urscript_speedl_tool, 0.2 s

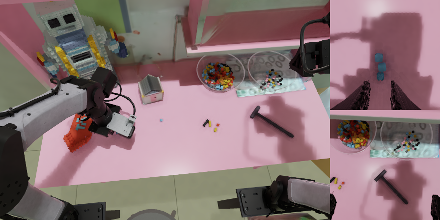R 348 397 311, -6 88 48, 99 0 11, 94. L -172 670 246, 13 99 -5, -34 0 -94, 24. Camera 704, 0 90 43, 100 0 0

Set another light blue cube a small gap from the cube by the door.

speedl(in_tool([0.000, 0.000, 0.000, 0.00, 0.00, 0.00]), a=5) # right
rq_move(0) # right
speedl(in_tool([-0.004, 0.001, 0.024, 0.00, 0.00, 0.00]), a=5) # left
rq_move(189) # left
